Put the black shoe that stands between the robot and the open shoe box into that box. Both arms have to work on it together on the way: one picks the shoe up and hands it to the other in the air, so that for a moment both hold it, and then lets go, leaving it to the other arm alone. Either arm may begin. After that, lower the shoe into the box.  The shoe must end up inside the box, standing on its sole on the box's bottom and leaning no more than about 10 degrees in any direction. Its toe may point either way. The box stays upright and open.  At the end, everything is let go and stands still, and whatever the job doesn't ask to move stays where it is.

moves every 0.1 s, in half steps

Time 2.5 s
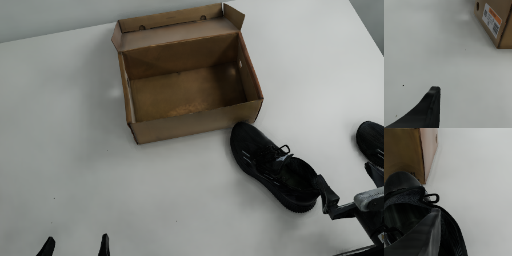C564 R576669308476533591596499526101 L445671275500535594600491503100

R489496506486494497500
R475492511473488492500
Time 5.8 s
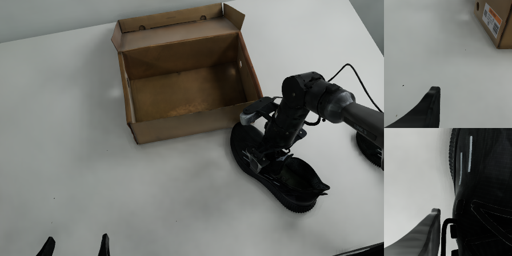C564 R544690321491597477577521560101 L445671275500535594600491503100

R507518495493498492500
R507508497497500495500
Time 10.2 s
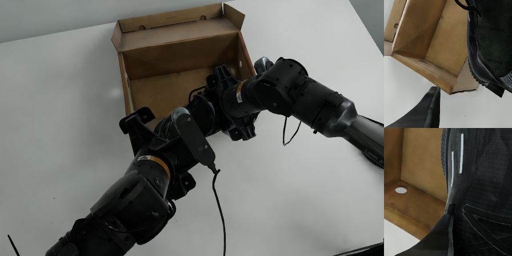C564 R511655337466589531540544420081 L489636311506575566549556433100

R486476515509500508490 L530498513499506512500
R486476515509500508490 L515498505501502506500
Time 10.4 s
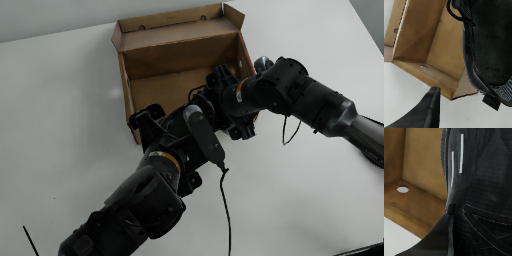C564 R511654338465588532540545420081 L491636311505575566546557432100

R487480512509500508490 L505498503
R492486509505500505490 L502496502
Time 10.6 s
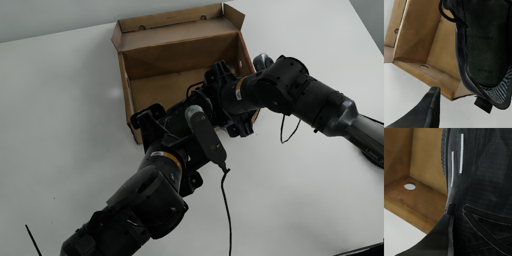C564 R510652339463587534539547421081 L492636312505575566545558432100

R497492503 L502496502
R500496500 L503498503
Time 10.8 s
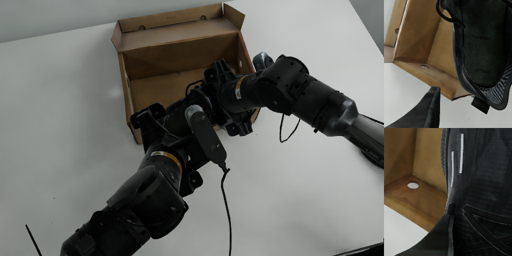C564 R509652339462586534539548421081 L492636312504575566545558432100

hold
hold
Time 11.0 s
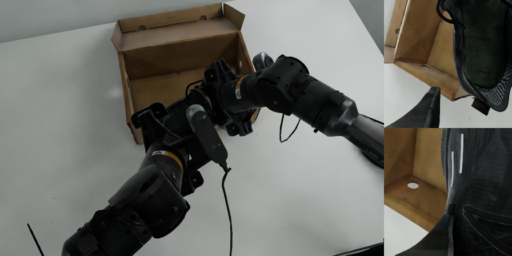C564 R509652339462586534539548421081 L492636312504575566545558432100

hold
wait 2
L508516518
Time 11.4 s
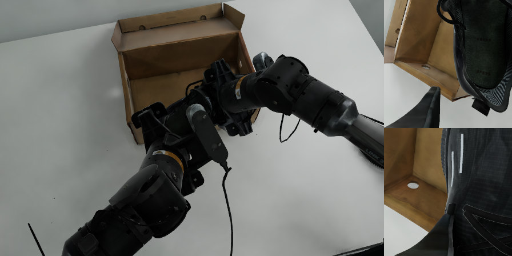C564 R509652339462586534539548421081 L492636312504575566545558432100

L519532537
L526548559
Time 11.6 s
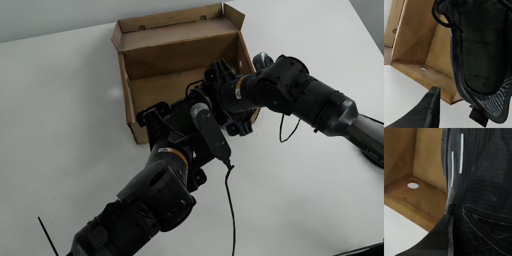C564 R509652339462586534539548421081 L494640315503575566545558432100

L529554572
L522550566
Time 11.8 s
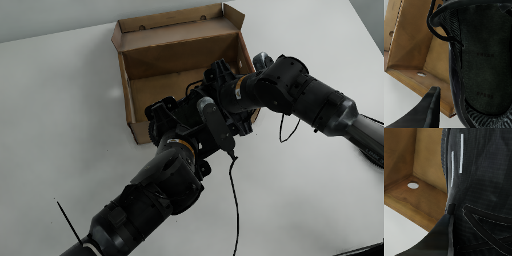C564 R509652339462586534539548421081 L496645320503576565545557431100

L514544558
L509532545
